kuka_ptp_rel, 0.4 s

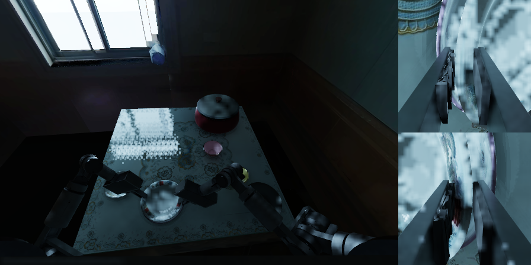R joints 122 -96 -115 -65 25 75 49, 409 78 56, 8 56 -82, -11 -81 -57, 12. L joints 71 84 -82 -94 -36 103 -26, 440 267 56, -8 -56 -82, -11 -81 57, 13. Torso joints 108. Base. Camera 59 0 864, 71 -1 -70, 0 -100 0

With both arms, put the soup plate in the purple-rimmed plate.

R: PTP_REL {A1 -0.45, A2 0.18, A3 0.04, A4 -0.07, A5 0.15, A6 -0.89, A7 0.16}
R: GRIP(27.5)
L: PTP_REL {A1 0.31, A2 0.01, A3 0.07, A4 0.21, A5 0.20, A6 -0.54, A7 0.82}
L: GRIP(27.8)
